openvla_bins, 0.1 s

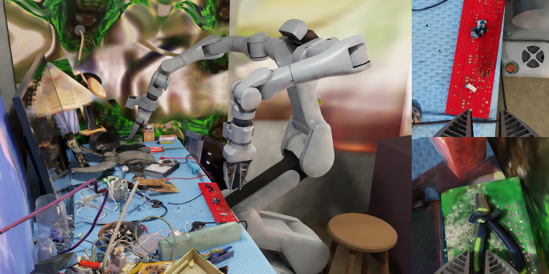R -370 3 2267, -47 79 39, 0 -44 90, 12. L 96 163 1555, -6 87 49, 93 -13 35, 27. Camera 817, 0 -94 -34

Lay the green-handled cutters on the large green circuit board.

128 128 128 128 128 128 59 128 128 128 128 128 128 58
